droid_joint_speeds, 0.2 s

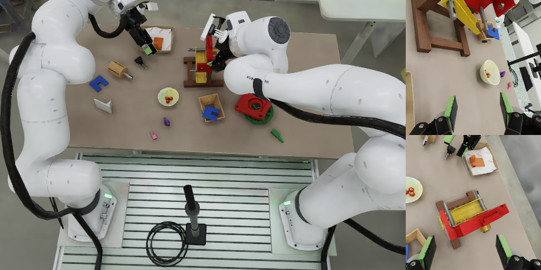R joints 45 -14 -7 -139 16 162 -49, 468 -41 215, 40 45 -80, 91 -32 27, 88. L joints 1 43 -5 -72 -38 70 79, 548 204 103, -66 -58 -48, -65 11 75, 68. Camera -204 -17 1076, 38 0 -92, 4 -100 1

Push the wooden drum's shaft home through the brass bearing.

[0.00, 0.00, 0.00, 0.00, 0.00, 0.00, 0.00, 0.00, -0.06, 0.13, 0.05, 0.41, 0.60, -0.24, 0.42, 0.23]
